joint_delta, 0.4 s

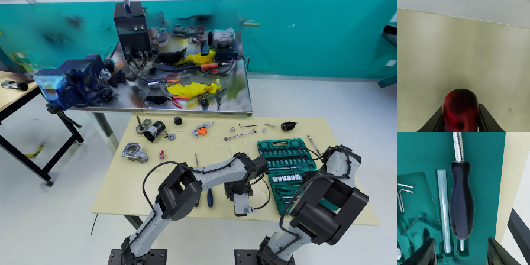R joints -43 95 71 -67 0 43, 211 -427 92, 0 0 -100, -100 -6 0, 44. L joints -59 131 109 -70 2 114, 218 -148 35, -4 1 -100, -11 99 1, 26. Camera -113 -15 809, 68 2 -74, 1 -100 -3

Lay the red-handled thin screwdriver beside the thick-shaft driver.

R500500501500497500501 L496508489523507529474
